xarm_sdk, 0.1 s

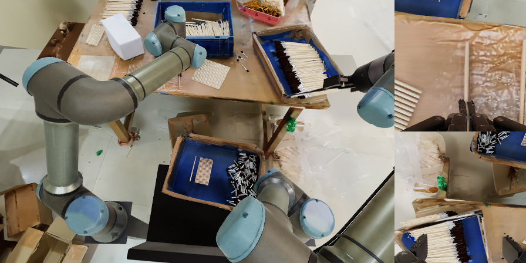R 371 -430 284, 45 2 -89, 1 100 2, 88. L 667 107 17, 0 1 -100, 1 100 1, 4. Camera -89 23 845, 46 -1 -89, 1 -100 1
right.set_servo_cartesian([371.4, -430.1, 284.5, 178.6, 26.9, 179.1])
right.set_gripper_position(850)
left.set_servo_cartesian([666.7, 107.1, 17.4, 179.6, -0.1, 179.5])
left.set_gripper_position(38)

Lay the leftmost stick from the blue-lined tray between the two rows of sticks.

left.set_servo_cartesian([666.7, 107.0, 15.4, 179.6, -0.1, 179.5])
left.set_gripper_position(1)
